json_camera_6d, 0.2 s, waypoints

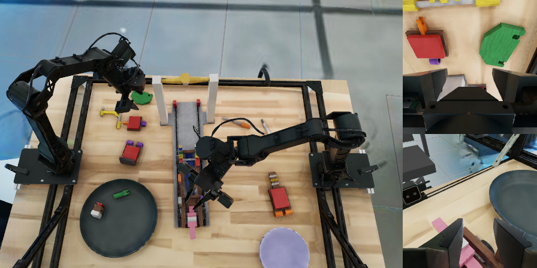R -28 201 877, -58 80 12, -77 -59 23, 27. L -236 -126 1115, 38 46 80, 11 -88 45, 67. Camera 1037, 2 -40 -92
{"right": {"position": [-0.028, 0.201, 0.877], "rotation": [-0.259, -0.041, -0.965, -0.771, -0.593, 0.232], "gripper": 0.027}, "left": {"position": [-0.236, -0.126, 1.115], "rotation": [-0.918, 0.084, 0.387, 0.111, -0.884, 0.455], "gripper": 0.067}}

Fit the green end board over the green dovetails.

{"right": {"position": [-0.029, 0.196, 0.876], "rotation": [-0.270, -0.061, -0.961, -0.747, -0.616, 0.249], "gripper": 0.028}, "left": {"position": [-0.237, -0.135, 1.118], "rotation": [-0.930, 0.049, 0.363, 0.127, -0.886, 0.446], "gripper": 0.067}}
